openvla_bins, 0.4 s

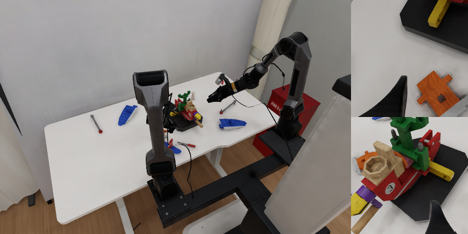R 186 -99 1129, -78 34 53, 34 -48 81, 35. L -56 19 1054, 9 4 100, 82 56 -10, 91. Camera 840, 0 -73 -68

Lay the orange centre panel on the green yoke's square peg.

128 128 128 128 128 128 85 117 147 127 106 100 63 234
